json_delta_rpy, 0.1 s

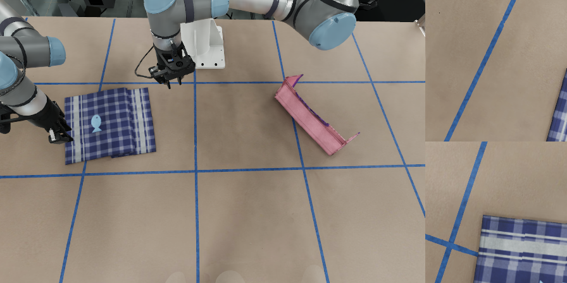R 503 -413 129, 0 0 -100, -95 -30 0, 37. L 344 -76 177, 0 0 -100, 39 -92 0, 37. Camera 851 -5 809, -41 7 -91, 5 100 5

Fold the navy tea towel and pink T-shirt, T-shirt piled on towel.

{"right": {"position": {"x": 7.7, "y": 4.1, "z": 2.2}, "rotation": {"roll": 0.0, "pitch": 0.0, "yaw": -3.1}}, "left": {"position": {"x": -2.6, "y": -19.3, "z": -4.5}, "rotation": {"roll": 0.0, "pitch": 0.0, "yaw": -2.4}}}
